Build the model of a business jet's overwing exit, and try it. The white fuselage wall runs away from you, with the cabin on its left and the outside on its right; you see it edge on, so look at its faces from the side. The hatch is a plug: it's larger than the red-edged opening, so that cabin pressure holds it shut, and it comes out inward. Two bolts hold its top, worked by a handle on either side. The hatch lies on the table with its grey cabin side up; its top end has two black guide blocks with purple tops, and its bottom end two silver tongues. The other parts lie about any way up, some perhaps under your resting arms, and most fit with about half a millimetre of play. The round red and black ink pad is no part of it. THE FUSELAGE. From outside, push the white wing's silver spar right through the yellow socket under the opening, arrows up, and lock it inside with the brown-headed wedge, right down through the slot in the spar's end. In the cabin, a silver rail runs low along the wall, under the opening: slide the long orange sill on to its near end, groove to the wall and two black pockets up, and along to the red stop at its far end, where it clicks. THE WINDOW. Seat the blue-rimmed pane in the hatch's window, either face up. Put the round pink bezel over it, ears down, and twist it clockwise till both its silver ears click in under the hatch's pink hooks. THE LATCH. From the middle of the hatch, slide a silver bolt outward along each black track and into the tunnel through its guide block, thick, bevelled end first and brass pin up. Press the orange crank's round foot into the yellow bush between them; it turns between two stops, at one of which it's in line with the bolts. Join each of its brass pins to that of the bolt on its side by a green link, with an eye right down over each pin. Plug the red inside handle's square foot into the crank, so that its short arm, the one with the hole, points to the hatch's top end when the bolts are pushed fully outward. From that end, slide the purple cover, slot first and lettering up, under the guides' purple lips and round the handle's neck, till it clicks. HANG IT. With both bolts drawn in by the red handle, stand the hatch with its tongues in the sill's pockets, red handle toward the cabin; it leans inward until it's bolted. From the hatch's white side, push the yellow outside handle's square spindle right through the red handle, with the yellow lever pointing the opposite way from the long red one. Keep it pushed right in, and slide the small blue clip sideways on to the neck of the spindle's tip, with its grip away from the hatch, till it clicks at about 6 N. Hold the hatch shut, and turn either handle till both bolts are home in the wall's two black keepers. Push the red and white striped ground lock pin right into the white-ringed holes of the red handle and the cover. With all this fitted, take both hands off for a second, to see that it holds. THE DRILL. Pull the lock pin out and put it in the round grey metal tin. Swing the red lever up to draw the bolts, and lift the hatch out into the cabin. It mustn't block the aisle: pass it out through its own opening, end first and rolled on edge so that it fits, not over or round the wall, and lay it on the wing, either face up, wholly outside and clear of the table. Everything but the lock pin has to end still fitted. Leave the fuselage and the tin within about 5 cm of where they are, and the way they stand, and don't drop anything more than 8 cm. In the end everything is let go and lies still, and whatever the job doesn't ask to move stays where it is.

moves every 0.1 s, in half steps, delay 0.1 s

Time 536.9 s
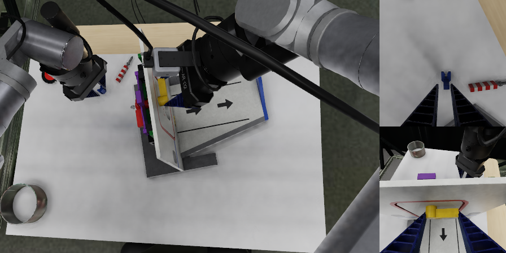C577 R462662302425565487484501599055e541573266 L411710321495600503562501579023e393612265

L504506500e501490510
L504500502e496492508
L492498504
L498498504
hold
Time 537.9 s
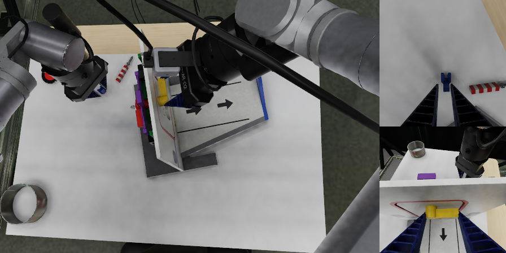C577 R462662302425565487484501599055e541573266 L411711321495600503562500579023e394610266

hold
L504498502500498498500
L506498504
L504498504
hold
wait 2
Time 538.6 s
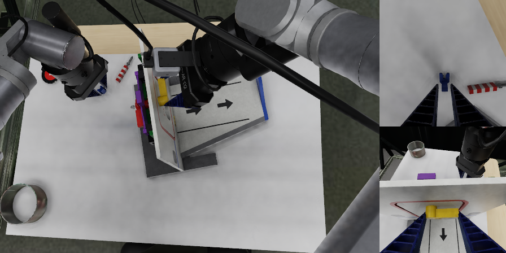C577 R462662302425565487484501599055e541573266 L412711321496600503561500579023e394609267

L502500498500500500477
L502500500500500500477
L500500498500500500490
L498502498500500500493
L496502498500500500493
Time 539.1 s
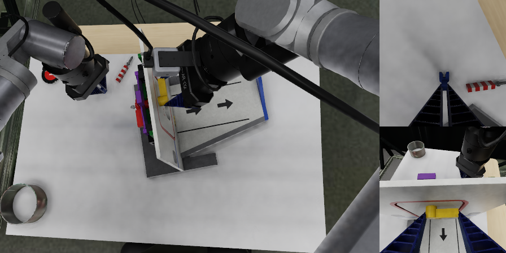C577 R462662302425565487484501599055e541573266 L413710321496600504561499579009e394609267

L494502498500500502493
L494502498
L496502498
L496502498
L494502498
L496502498
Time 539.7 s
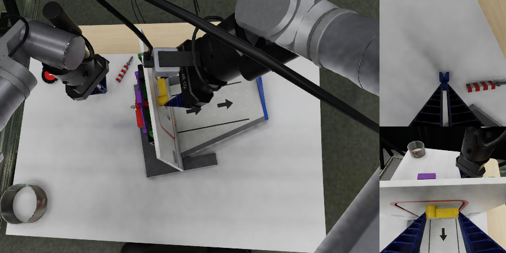C577 R462662302425565487484501599055e541573266 L412710321496600504561499579009e393610266

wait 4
L498470498
L498438498
L504430498498496496492
L509438490492492492492
L511452481483482489492
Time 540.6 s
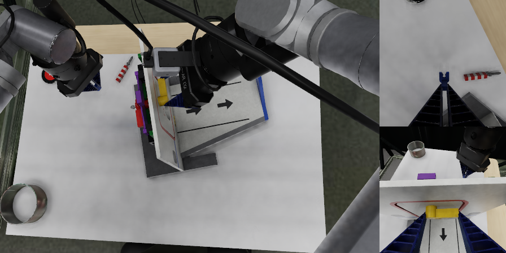C577 R462662302425565487484501599055e541573266 L412700320496600501560501580009e387611265

L511460479479476485492
L513464477477474485492
L511466473477472485492
L515464471475472485492
L513464473475474485492e485480515
